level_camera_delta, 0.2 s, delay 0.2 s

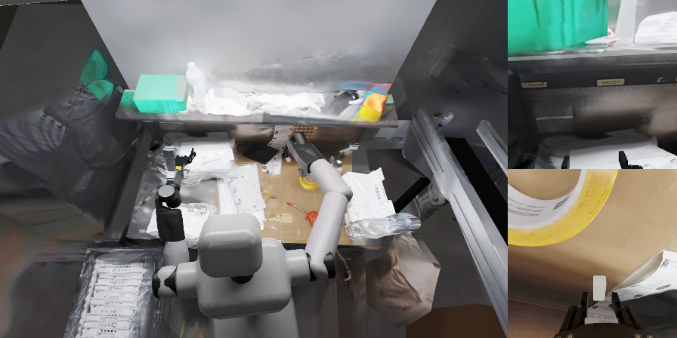R 149 1305 796, -13 94 32, -93 0 -35, 33. L -335 1081 693, 3 27 96, 100 2 -4, 70. Camera 1337, -2 88 48, 100 2 0

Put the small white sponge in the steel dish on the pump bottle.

R499512503500500500499
